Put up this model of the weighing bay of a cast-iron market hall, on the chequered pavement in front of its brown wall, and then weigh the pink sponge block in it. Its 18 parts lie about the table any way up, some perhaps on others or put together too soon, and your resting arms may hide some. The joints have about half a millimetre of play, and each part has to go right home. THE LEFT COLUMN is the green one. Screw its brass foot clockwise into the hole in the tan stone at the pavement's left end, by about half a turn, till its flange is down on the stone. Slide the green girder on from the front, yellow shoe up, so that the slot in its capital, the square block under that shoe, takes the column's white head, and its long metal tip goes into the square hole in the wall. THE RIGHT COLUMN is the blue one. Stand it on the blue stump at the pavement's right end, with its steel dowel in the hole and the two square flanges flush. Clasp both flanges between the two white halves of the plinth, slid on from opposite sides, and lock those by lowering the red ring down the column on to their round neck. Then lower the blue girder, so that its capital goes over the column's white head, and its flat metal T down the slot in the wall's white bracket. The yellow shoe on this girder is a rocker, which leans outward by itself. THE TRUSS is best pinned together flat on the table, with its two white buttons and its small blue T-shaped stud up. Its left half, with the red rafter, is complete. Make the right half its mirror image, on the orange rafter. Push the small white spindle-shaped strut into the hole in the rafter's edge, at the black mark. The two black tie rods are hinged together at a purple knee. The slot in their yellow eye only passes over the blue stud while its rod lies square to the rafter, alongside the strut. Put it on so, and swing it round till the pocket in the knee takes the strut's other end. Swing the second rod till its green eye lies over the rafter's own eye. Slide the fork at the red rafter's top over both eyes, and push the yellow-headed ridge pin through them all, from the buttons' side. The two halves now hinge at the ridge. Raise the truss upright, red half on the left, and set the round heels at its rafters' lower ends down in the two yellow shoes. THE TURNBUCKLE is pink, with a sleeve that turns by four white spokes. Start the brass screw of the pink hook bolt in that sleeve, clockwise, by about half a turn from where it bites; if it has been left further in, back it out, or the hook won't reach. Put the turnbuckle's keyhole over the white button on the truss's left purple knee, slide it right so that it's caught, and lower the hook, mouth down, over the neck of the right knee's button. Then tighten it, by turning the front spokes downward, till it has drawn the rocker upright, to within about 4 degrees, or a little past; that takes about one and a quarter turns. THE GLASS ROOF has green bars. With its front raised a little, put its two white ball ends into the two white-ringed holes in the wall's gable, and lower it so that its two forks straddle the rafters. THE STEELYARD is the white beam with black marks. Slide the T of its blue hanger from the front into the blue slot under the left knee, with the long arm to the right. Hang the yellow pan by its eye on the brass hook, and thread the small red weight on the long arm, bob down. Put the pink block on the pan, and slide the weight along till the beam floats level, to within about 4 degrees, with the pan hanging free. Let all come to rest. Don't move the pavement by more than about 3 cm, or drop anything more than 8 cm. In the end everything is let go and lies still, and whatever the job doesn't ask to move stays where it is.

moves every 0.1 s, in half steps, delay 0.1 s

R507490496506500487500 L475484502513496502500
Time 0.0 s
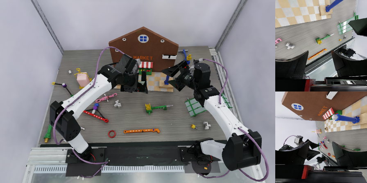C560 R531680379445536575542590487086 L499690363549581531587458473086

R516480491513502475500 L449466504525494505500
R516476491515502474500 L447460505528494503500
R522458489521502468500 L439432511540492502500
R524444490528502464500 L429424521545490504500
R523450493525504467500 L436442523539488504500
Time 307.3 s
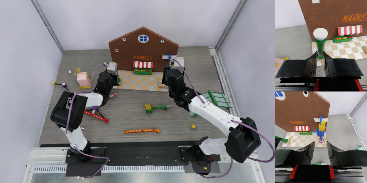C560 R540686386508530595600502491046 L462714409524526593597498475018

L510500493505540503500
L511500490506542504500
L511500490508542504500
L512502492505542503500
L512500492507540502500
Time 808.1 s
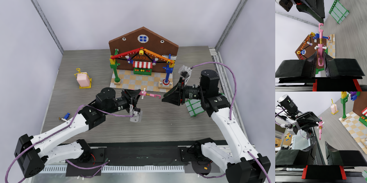C560 R524673343405520524530549582030 L500675351588524540497589454020

R502492499
R498492513493510498500
R495494529484522497500
R494496540478532497500 L478484517508496498490
R493496549474538498500 L459468534515492495490
R492496547477536499500 L449460544519490494490
R491492551479538500500 L446454549525490494490
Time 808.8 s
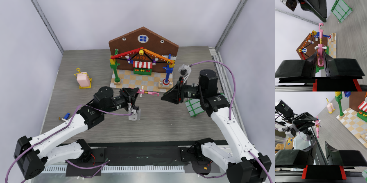C560 R524674346408524531540556573030 L496672355587522544500590456020

R492488555482538504500 L453454549529492493490
R492486553487536504500 L462456546530494495490
R493484557487540506500 L470466558535492491490
R492484559486544509500 L482478569539492492490
R494484552488538508500 L492492561534494493490
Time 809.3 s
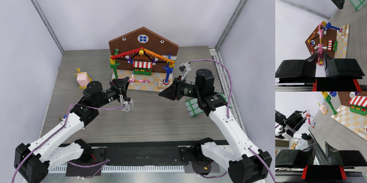C560 R522675352415529544551565556030 L486664365583510555509595469020

R494484554489538510500 L508516565532492494490
R494486554489540512500 L522522562534492493490
R493486551491538511500 L525522564535492491490
R492486553492540515500 L526528569535488491490
R496490558488544516500 L524518568538486488490
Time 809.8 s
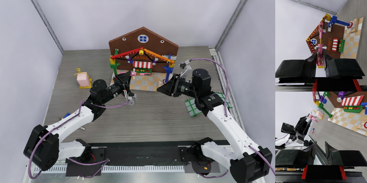C560 R521675357423531555557572540030 L489672378580502560512597481020

R496494554490540516500 L517502553538486488490
R497498556489542518500 L510492543532488490490
R496500558488546521500 L504478532529492491490
R495500563488550527500 L502468527525494492490
R496498564488554529500 L503472528520496496490
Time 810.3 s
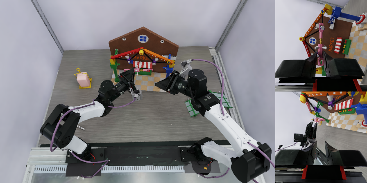C560 R519675363432530567557579522030 L493678389576492564517598493020

R498496566491554532500 L503474528516498497490
R501490567492556534500 L500478527512498498490
R501488567495556537500 L499486530510498499490
R502486566496556539500 L498492528509498501490
R504486551500544532500 L499494521509498501490
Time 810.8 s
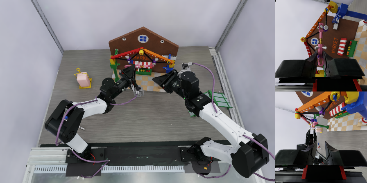C560 R517677372447528580548588500030 L494675393575487565519598497020

R507484548502540531500 L498494513507500502490
R508482544503538530500 L498492507509500501490
R505484541503536528500 L498492507509500501490
R504488532503528522500 L498492507509500501490
R505488530505528522500 L498492507509500501490
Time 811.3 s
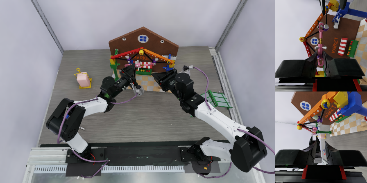C560 R516677378459524588534593490030 L494675394575487565519598497020

R506488532505528522500 L498494507507500502490
R503492530504528524500 L498492507507500502490
R503494530504528524500 L498494507507500502490
R506492525504524520500 L498494507507500502490
R506490519505518515500 L498496507507500502490
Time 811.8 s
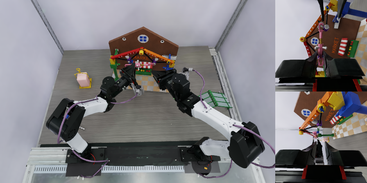C560 R515677382466521592524596487030 L494675394575487565519598497020

R509490514506514511500 L498496507507500502490
R507490510504512507500 L498496507507500502490
R505494509504510505500 L498496507507500502490
R505496509504510505500 L498496507507500502490
R504496507504510505500 L497496505507500502490
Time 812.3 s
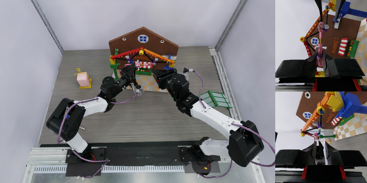C560 R515676383468520593520597486030 L494675395575487565519598498020

R504496507504510505500 L499494503
R504496507504510505500 L500494500
R504496507503508503500 L502494499
R504498507503508503500
R504498507503508503500
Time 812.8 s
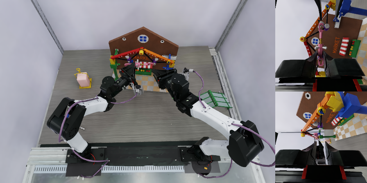C560 R516676383469519593520597486030 L494675395575486565519598500020

R504498507503508503500
R504498507503508503500
R504498507503508503500
R504498507503508503500
R504498507503508503500 L501500502
R502498506503508503500 L499500504
R501500504501506504500 L501500508499498498490
L499500509
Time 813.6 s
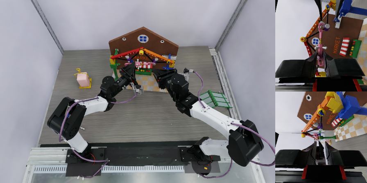C560 R516676383471518594519597487030 L494674396575486565519598500020

L497500511
L497500509498496501490
L496500508
L496502506
L497506505
